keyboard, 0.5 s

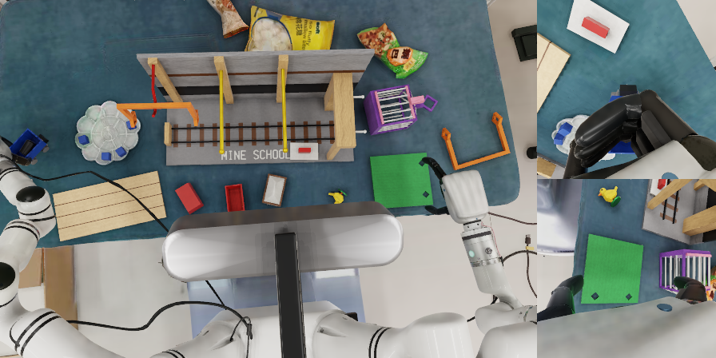R 367 978 135, -42 85 30, -17 -40 90, 105, tips -2 71 141, -9 166 143, -18 70 92, -34 75 80, -51 77 69. L -612 1034 221, 17 96 20, -78 1 62, 46, tips 0 93 124, 16 134 147, 20 69 88, 37 74 78, 53 78 69. Camera 1127, 0 99 15, 100 0 0

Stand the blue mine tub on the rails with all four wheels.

L> d97 r9 s7 i2 e7 l1 x46
